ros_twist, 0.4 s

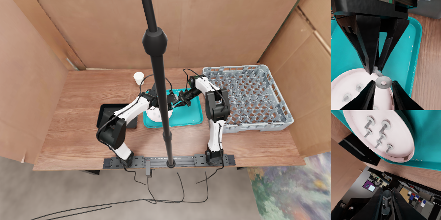R 329 -47 123, -26 78 -57, -60 -60 -54, 10. L 302 -19 145, 20 -59 -78, -95 -32 0, 20. Camera -187 10 989, 49 0 -87, -2 -100 -2

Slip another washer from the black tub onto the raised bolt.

right_twist: {linear: {x: 0.000, y: 0.000, z: 0.000}, angular: {x: 0.00, y: 0.00, z: 0.00}}
right_gripper: {position: 0.000}
left_twist: {linear: {x: 0.001, y: -0.001, z: -0.002}, angular: {x: 0.00, y: 0.00, z: 0.00}}
left_gripper: {position: 0.009}
